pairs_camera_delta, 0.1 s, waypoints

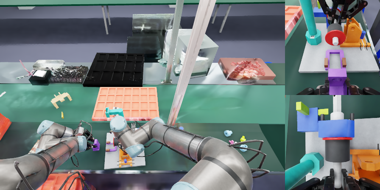R -118 288 954, -3 52 85, 9 85 -52, 16. L -299 306 952, 64 47 61, 9 74 -67, 30. Camera 974, 0 -68 -73

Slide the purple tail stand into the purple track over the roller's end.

R: position x=-1 y=+0 z=+0 rotation rx=+0.8 ry=+0.0 rz=+0.0 grip=-16 | L: position x=+12 y=+4 z=+4 rotation rx=-0.5 ry=+0.0 rz=+0.0 grip=-30
